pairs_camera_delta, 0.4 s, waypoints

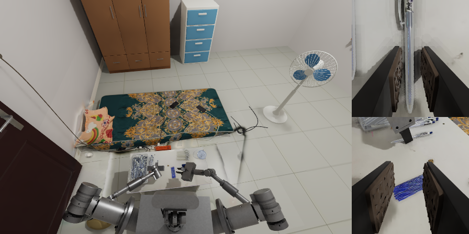R 21 482 1351, -74 17 65, 34 -74 58, 25. L -181 511 1478, -1 36 93, 100 -1 2, 17. Camera 1498, 1 -62 -79

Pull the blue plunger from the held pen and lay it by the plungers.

R: position x=+0 y=+0 z=+0 grip=-1 | L: position x=-1 y=+1 z=+1 rotation rx=+0.0 ry=-0.2 rz=+0.2 grip=-1
